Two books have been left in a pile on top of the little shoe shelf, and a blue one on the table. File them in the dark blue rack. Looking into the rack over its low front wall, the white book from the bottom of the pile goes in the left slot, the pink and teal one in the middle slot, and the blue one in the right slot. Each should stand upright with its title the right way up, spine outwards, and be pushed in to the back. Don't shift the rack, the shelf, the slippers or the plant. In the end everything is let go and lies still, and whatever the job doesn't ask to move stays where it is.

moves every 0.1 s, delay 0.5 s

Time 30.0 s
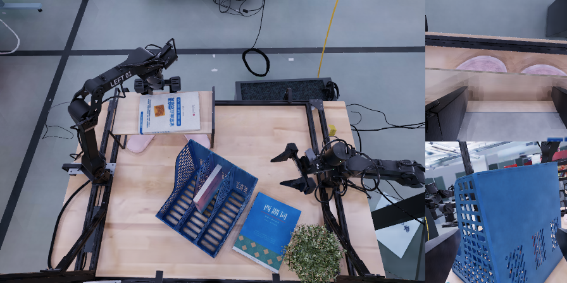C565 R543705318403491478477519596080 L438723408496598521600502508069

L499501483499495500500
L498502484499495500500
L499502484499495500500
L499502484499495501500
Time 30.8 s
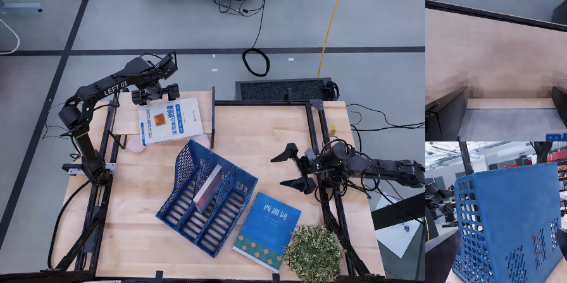C565 R543705318403491478477519596080 L437722398494598521598502520069

L500481498499499500481
L500462503499500500481
L500470503500500500488
L499490500
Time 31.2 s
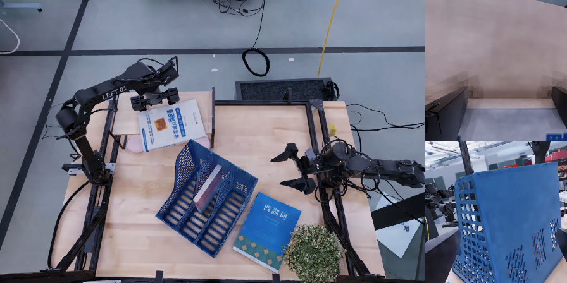C565 R543705318403491478477519596080 L437722393492597521596502526069

hold
hold
hold
hold
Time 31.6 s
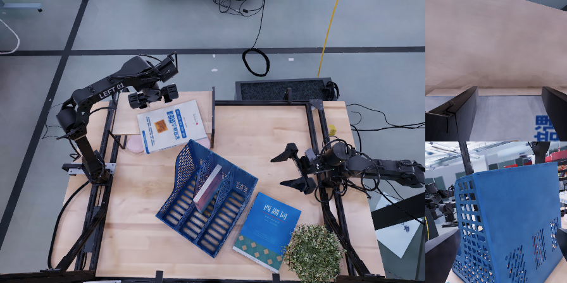C565 R543705318403491478477519596080 L437712392492598519596503528051

L502500499501500500500
L506500495505500498500
L513499489510500495500
L520499483514501492500
L524498477516501489500
L525497471518500485500
